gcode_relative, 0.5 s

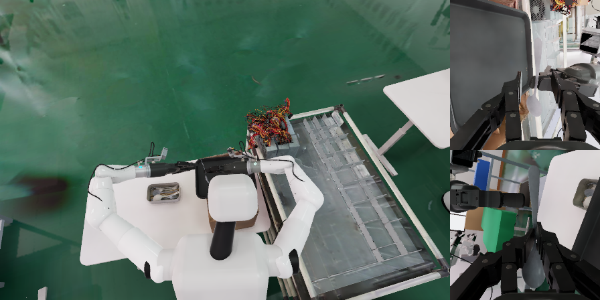R 473 72 435, 11 95 -30, 27 -31 -91, 4. L 491 135 456, 28 -87 -40, -3 -43 90, 34. Camera -107 -27 1581, 52 0 -85, -3 -100 -2

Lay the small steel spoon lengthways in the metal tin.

T1 G91 G1 X0.0 Y0.0 Z0.0 A0.0 B0.0 C0.0 S0.0
T2 G91 G1 X-0.3 Y-3.2 Z2.6 A-1.1 B0.8 C0.3 S33.7
